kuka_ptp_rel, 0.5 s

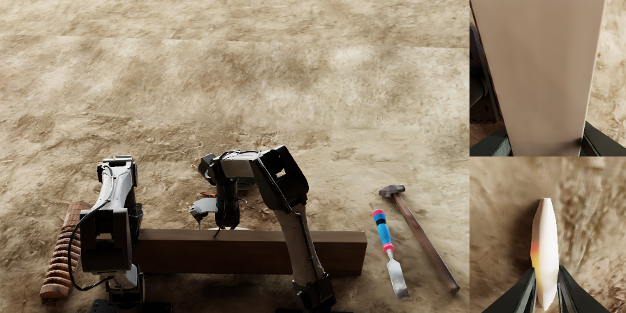R joints 39 120 85 -55 1 -57, 302 8 13, 0 -1 -100, 99 10 0, 24. L joints 7 63 50 -78 0 -85, 147 249 115, -2 1 -100, 100 4 -2, 40. Camera -841 -82 1266, 76 5 -65, 6 -100 0

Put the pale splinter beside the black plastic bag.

R: PTP_REL {A1 0.00, A2 -2.47, A3 5.64, A4 -8.31, A5 0.01, A6 0.00}
R: GRIP(17.8)
L: GRIP(0.0)
